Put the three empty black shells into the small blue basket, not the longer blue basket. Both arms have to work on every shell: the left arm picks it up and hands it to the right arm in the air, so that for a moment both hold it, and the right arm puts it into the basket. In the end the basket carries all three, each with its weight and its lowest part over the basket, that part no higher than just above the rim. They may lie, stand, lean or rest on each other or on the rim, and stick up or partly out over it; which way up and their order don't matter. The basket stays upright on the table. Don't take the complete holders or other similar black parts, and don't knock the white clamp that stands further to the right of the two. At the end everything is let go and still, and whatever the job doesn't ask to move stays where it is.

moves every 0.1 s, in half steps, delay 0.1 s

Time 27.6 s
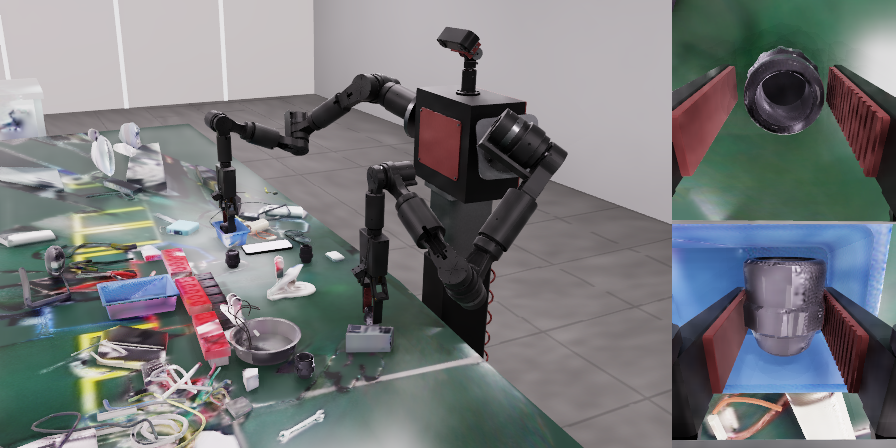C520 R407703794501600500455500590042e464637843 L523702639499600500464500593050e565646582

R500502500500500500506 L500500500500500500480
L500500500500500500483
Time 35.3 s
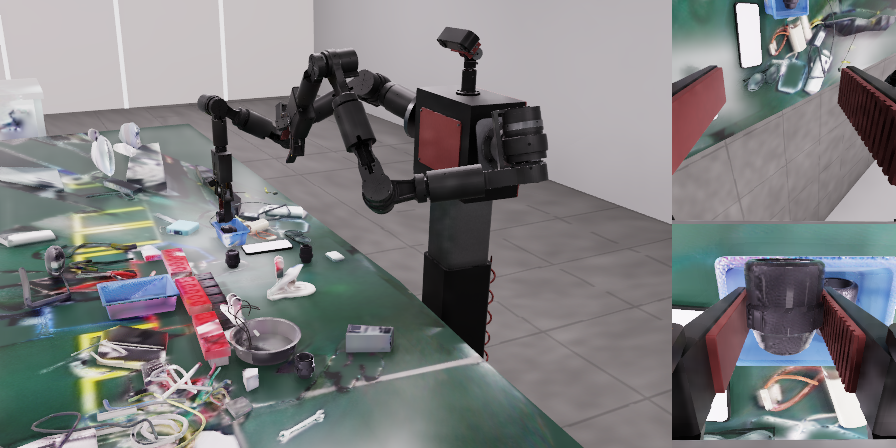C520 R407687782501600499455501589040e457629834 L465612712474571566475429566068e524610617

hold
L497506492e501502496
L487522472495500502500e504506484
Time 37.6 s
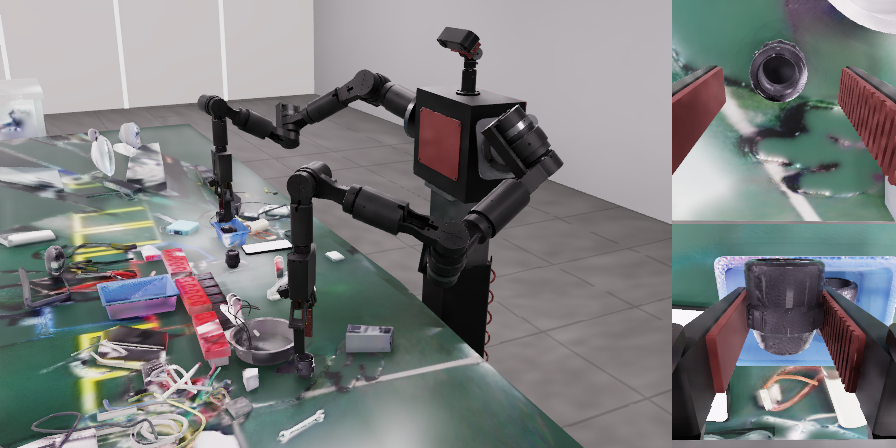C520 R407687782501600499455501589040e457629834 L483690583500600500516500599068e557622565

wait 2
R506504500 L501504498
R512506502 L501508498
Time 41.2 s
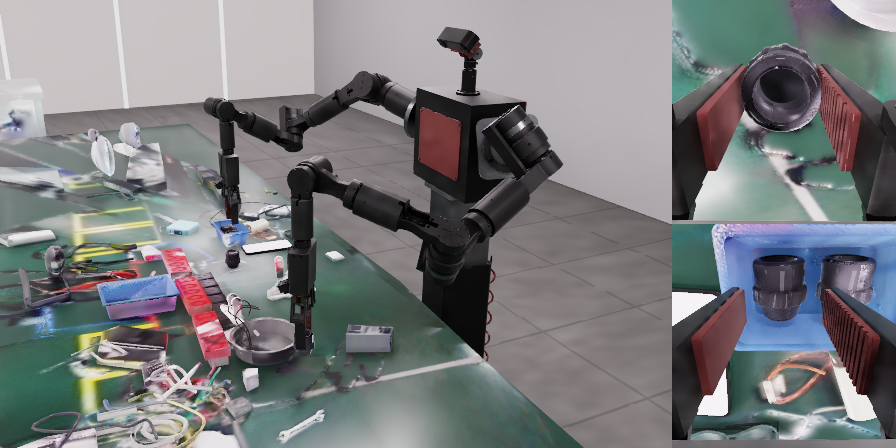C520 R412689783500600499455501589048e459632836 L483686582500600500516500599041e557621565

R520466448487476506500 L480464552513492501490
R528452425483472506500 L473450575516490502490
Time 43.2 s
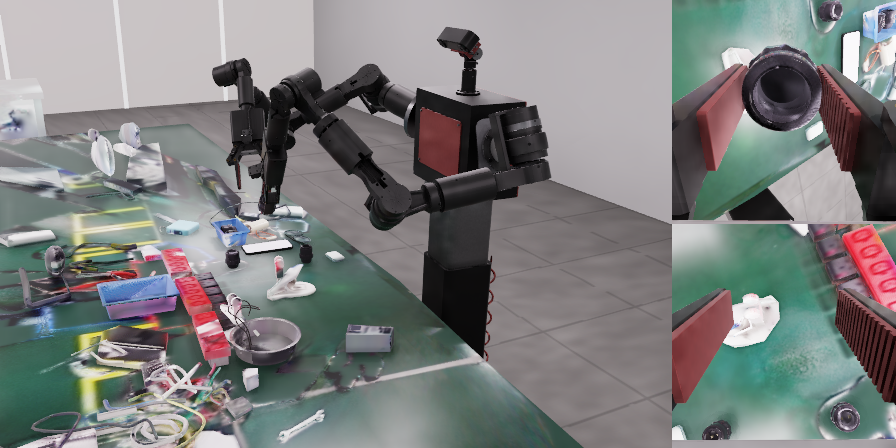C520 R441635703512580442401509492063e455622803 L456632662482581556480442579041e530609593

R532442422481470506500 L471442583518490503490
R531442424483470506500 L471442581518492503490
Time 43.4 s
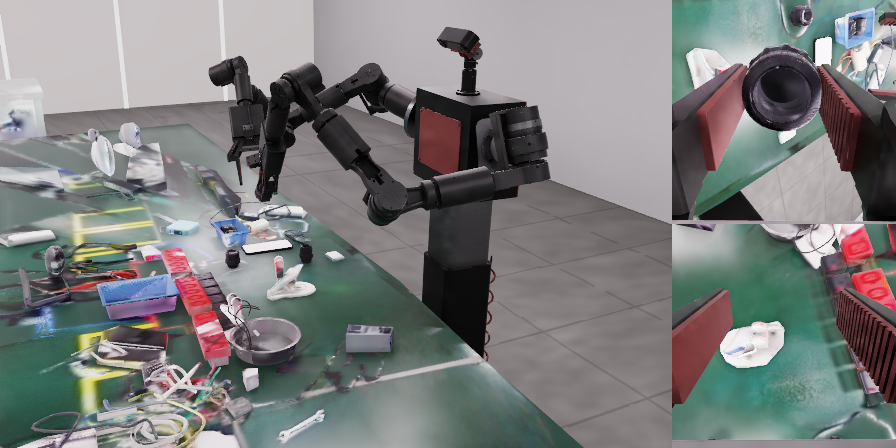C520 R444630695517576438402506480064e455619798 L453626671479577560477436574041e528608596

R524450443486476503505 L478452564514494503490
R518460460489482502505 L483460549510494502490
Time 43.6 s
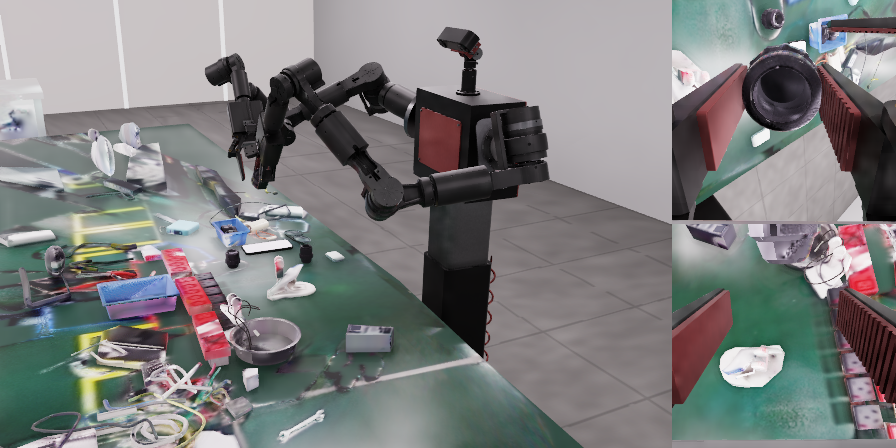C520 R447624688522573435405502470064e455616794 L450621678477573564475432569041e527607599

R509474476496492500500 L490474532504496501490
R506484485 L494484521
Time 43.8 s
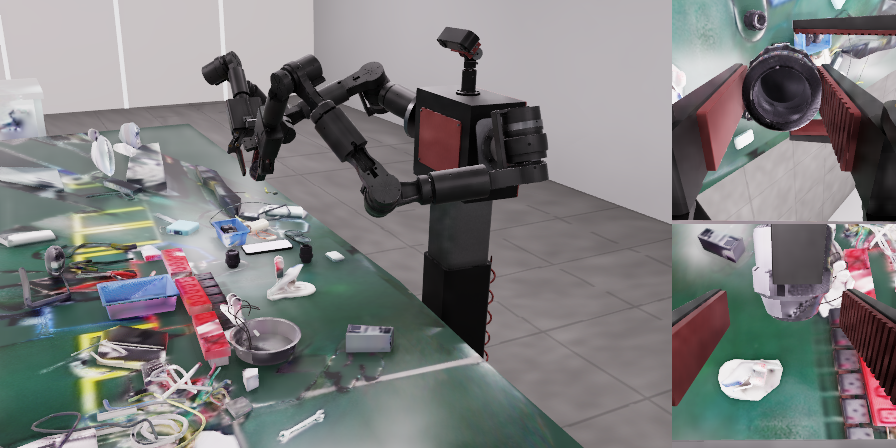C520 R449621685525571434406500465067e455614791 L448617682475571566474430566041e526606601

R503490493500500500460 L496492509
R501494496500500500460 L497494501
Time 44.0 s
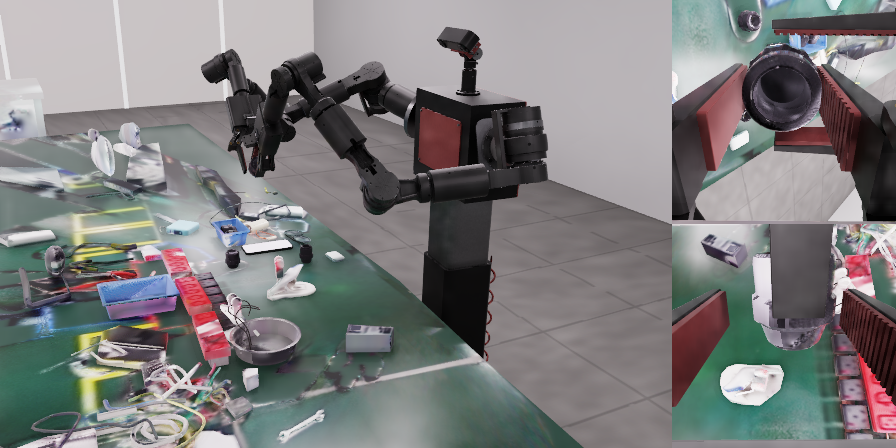C520 R449619683526571434407500464063e455612789 L448616684475571566475430566041e525605602

R500498500500500500467
R502500501500498500483
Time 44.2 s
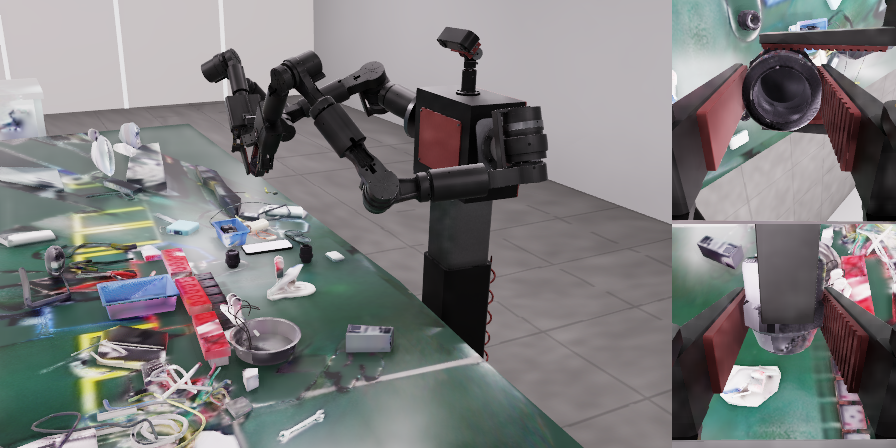C520 R448618683525571434406500465042e455612789 L448615684475571566474430566041e525604603

R503500499500500500483
R502500501500500500483
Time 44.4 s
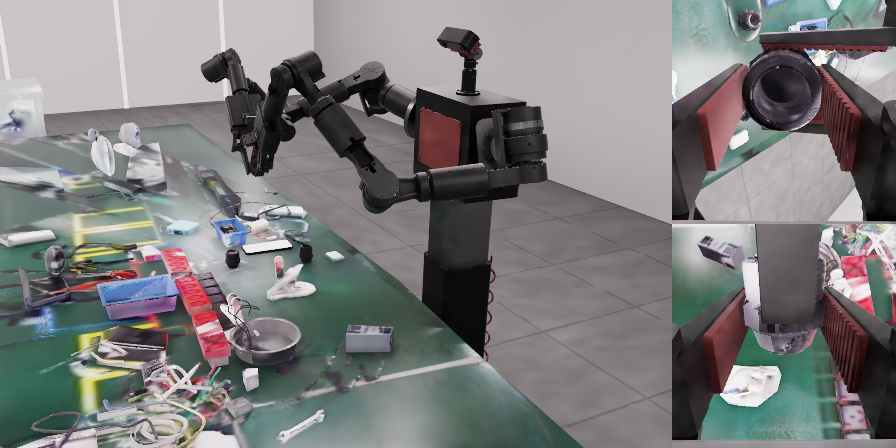C520 R448618683525571434406500465042e455612789 L448615684475571566474430566041e525604603

L500498500502500501528
L500498500502500501528
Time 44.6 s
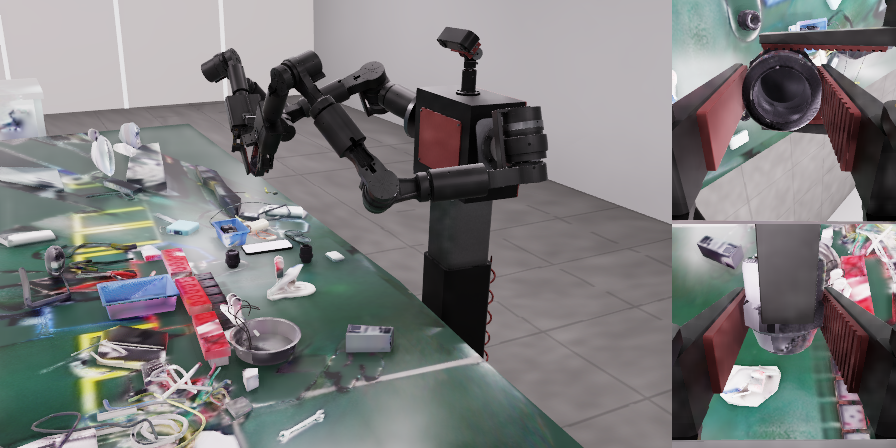C520 R448618683525571434406500465042e455612789 L448615684475571566474430566042e525604603

L504488491500500500525
L507480481500500500507
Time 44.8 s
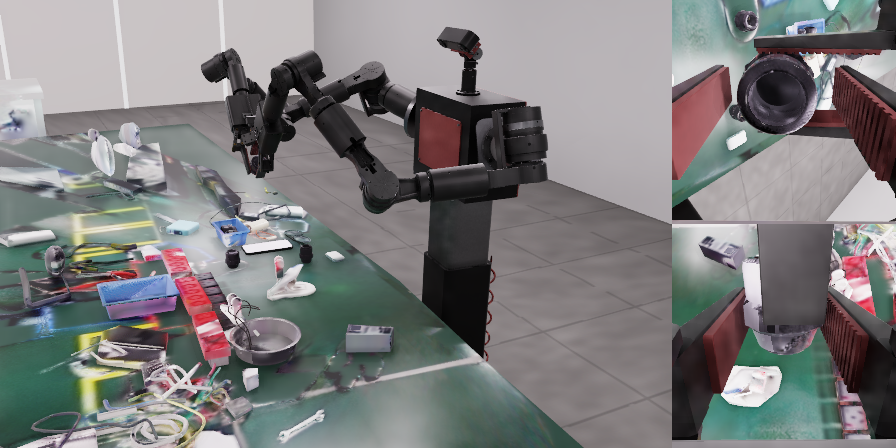C520 R449618683525571434406500465042e455612789 L448615684475571566474429566064e525604602

L512462464
L518450451
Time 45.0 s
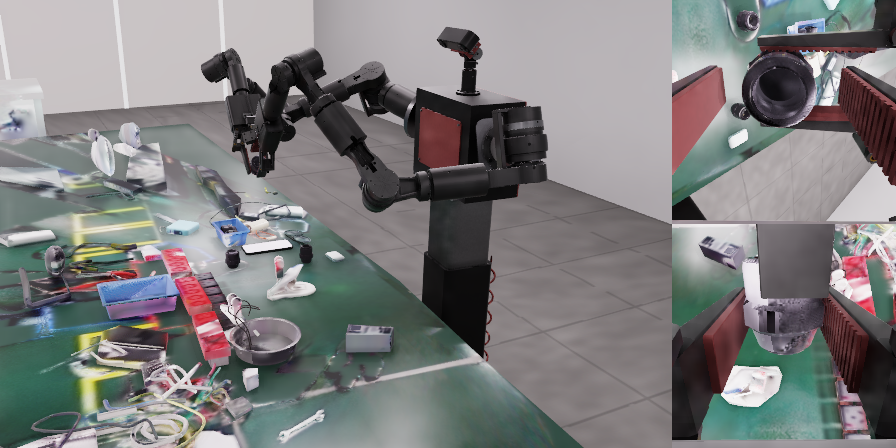C520 R449618683525571434406500465042e455612789 L449612682475571566475429566068e525603601

L512464468
L504488489
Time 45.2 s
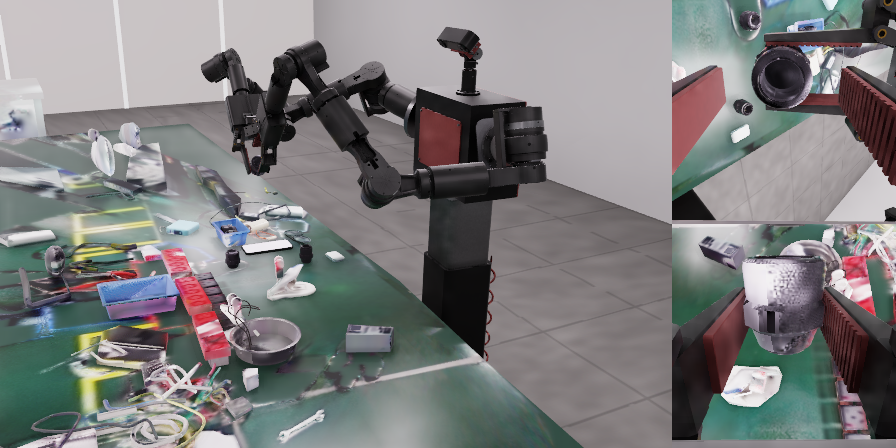C520 R449618683525571434406500465042e455612789 L450608677474571566475429566068e526601599

hold
hold
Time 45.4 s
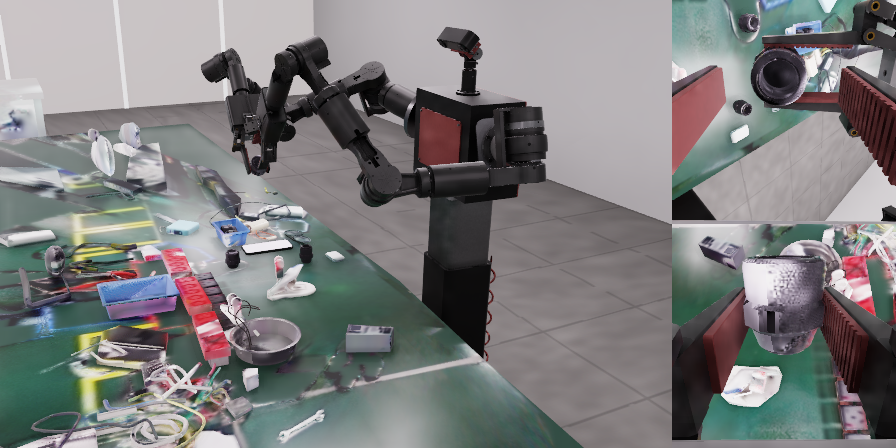C520 R449618683525571434406500465042e455612789 L450606677474570566475429566068e526600598

hold
R488512508503504499490e500504506
R461546534512518492490e496516522
R425592574525536484490e494532545
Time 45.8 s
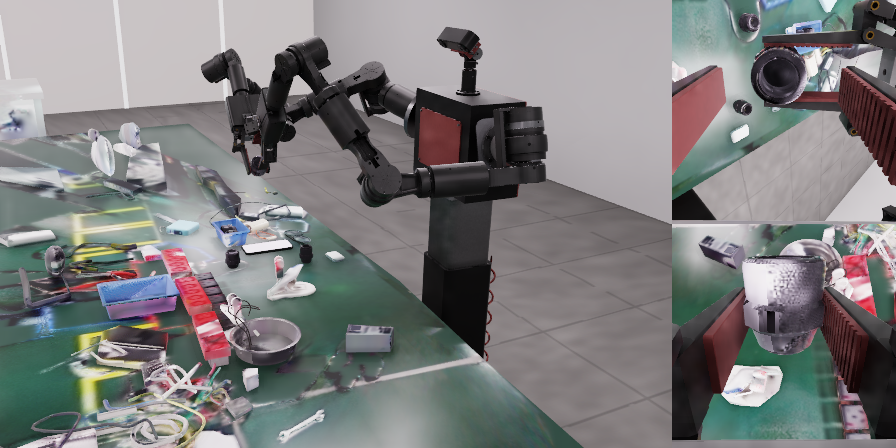C520 R448620684524571434406502467042e455613790 L451606677474570566475429566068e526600598

R393632618538554480490e494544566
R381658660545566478490e496552584
